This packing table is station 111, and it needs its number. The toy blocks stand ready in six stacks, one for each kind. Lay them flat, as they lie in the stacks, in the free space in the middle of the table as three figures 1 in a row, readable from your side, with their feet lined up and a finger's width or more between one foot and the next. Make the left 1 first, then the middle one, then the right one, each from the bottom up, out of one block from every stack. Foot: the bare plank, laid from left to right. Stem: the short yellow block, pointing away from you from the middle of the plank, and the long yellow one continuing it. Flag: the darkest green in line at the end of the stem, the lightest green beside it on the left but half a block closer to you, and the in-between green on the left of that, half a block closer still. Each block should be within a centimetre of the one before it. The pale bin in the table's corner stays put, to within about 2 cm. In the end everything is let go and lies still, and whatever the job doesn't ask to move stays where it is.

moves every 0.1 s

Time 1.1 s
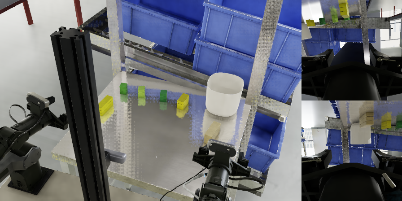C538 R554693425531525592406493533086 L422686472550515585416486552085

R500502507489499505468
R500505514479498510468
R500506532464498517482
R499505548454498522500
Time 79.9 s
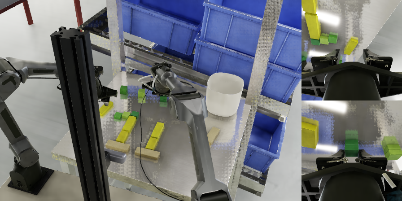C538 R511717528506584553401498515026 L447700493503591541400499508054

R499488500502500500490
R499475500504500501490
R498468492505502502490
R498464484505504502490
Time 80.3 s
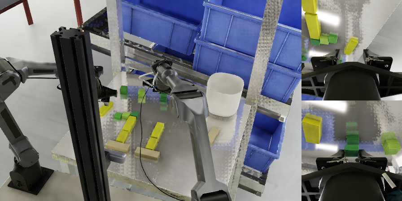C538 R512712527507584554401497517026 L447700493503591541400499508054

R495475462504508502490
R492486444504510501490
R490497433504510503490
R490503430505509504490
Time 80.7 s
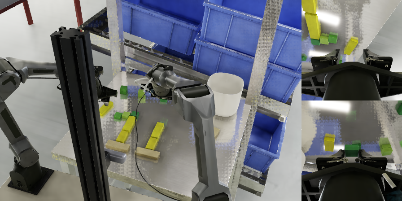C538 R511707508512582555404495528026 L447700493503591541400499508054

R492510446504506503490
R494516462502504501490
R496524481499501499490
R498531491496500497490
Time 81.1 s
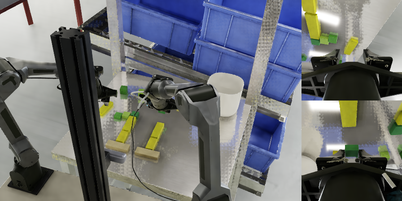C538 R509710496513581557406491533026 L447700493503591541400499508054

R500532496494499496490
R500535497493499495490
R501531493493499495490
R501525489494500496490
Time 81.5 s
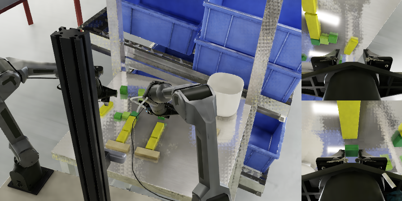C538 R509716495514583554406494533026 L447700493503591541400499508054

R502517490495500497490
R501515492496500497490
R501513493497500497490
R501513494497500497490
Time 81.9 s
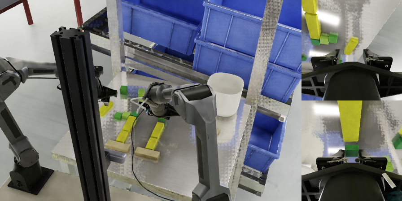C538 R509717494514584553406494534026 L447700493503591541400499508054

R501513494497500497490
R501512494497499497490
R501510495497499497490
R501507497498500498490
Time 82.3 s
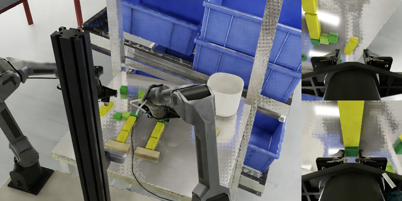C538 R509720493515585551406496534026 L447700493503591541400499508054

R502503498
R502501499
hold
hold
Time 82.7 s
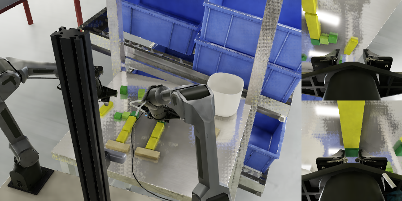C538 R509720493515585551406497533026 L447700493503591541400499508054

R501499499500500499516 L506500506
R501498500500500499516 L511501512499500501500
R500482500503500501511 L527503528499499503500
R500465501507500504500 L538506541498499504500
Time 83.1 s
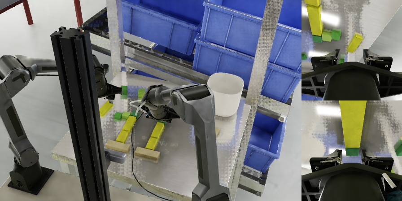C538 R509719493516584552406497533041 L453701499501591541400498508054

R505454495508501505500 L545507549498499503500
R510452490507501504500 L546507552
R525463474501504502513 L546503552500500500500
R538474461495506501513 L546500551502500499500
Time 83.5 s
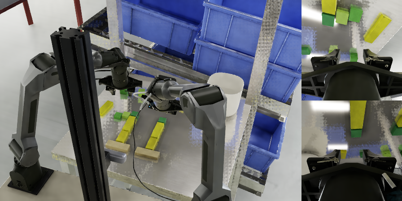C538 R512705490514581557406492534047 L468705515499592539400496508054

R547486453491508500506 L547495550504500496500
R551493451489509500500 L547491551505500494500
R550497450488510501500 L536488539505500494500
R549499450488510502500 L524484527505500495500
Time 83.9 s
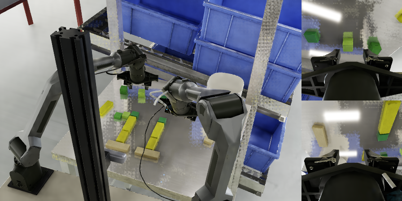C538 R530700471520587545411496546053 L485711533502591542400498508054

R537501461491508502500 L511481513504500496500
R525503473493506502500 L505477505504500496500
R512504487496503502500 L501475501503500496500
R505505495497501502500 L501474501503500496500
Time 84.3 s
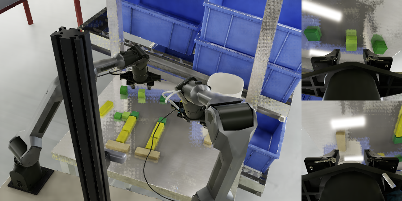C538 R538698462521590539415498552053 L487712534502591542400498509054

R501506499 L501474501503500496500
R500507500 L501474501503500496500
R500507500 L501476500503500497500
R500506500 L501481500503500497500
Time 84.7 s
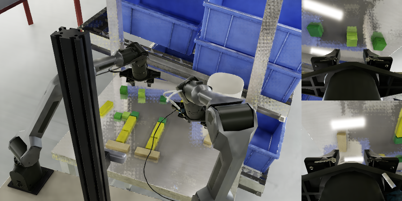C538 R538698462521590538415498552053 L487708535504590543400501508054

R499506501 L501489500
R498505502 L500497500
R498504502
R499502502 L500503500
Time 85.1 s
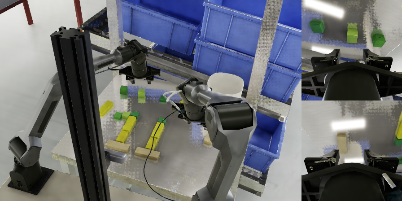C538 R538699462520591537415498552053 L487705535505589544400502508054

L500502501
hold
hold
hold
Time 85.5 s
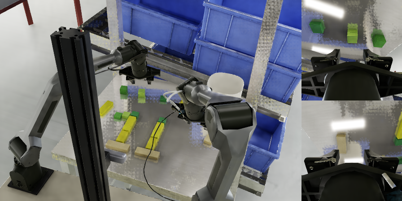C538 R538700462520591537415498552053 L487706535505589544400502509054

hold
hold
L500514500
L501526501499500501500
L501534501
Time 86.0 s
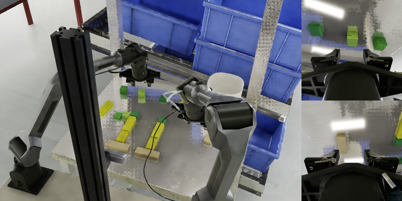C538 R538700462520591537415498552053 L488710535505589544400502509054

L500535501499500502500
L500526500
L499516500
L500507500
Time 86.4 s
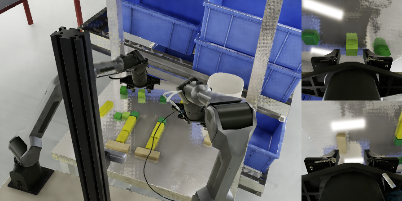C538 R538700462520591537415498552053 L487716535504590544400501509054

L500504500
L499504500
L499504500
L499503500
L499503500
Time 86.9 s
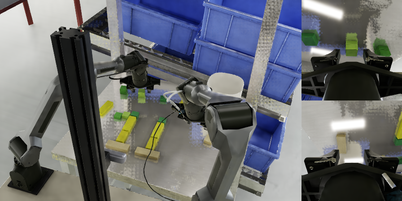C538 R538700462520591537415498552053 L487717535504590544400500509054

L500502500499500501461
L500501500499500500461
L500499500500500500476
L500498499500500500490
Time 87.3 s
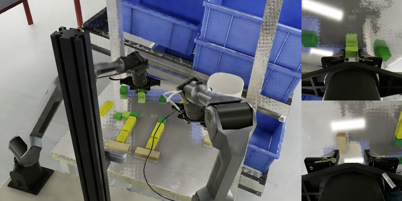C538 R538700462520591537415498552053 L487718535504590543400500509026

L500498499500500500490
L500498500500499500490
L500498500
hold
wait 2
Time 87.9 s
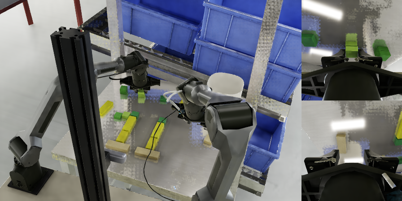C538 R538700462520591537415498552053 L487718535503590543400500508026

hold
L500487500502500498490
L500475501503500496490
L501468495503507497490
L503466490502513498490
L508477474498530503490
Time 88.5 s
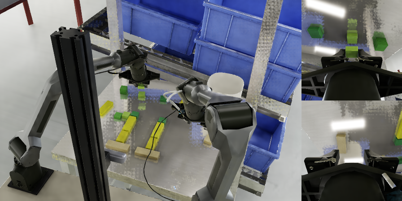C538 R538700462520591537415498552053 L487708533509589545401502516026

L513487462494545507490
L516497454494555508490
L517501452495559507490
L518504451497559504490
